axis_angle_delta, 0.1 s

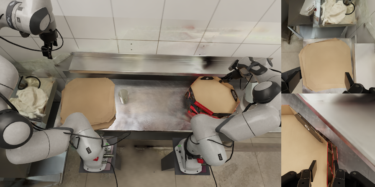R 549 -643 189, 18 41 -89, 74 -65 -15, 37. L 410 509 619, 1 26 -97, 100 -3 0, 88. Camera -179 39 1284, 47 -1 -88, 2 -100 2

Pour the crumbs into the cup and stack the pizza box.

right position: 0.0 0.4 6.2; rotation: 0.91 0.22 0.35 1.1; gripper: 7.5
left position: 0.0 0.0 0.0; gripper: 8.8
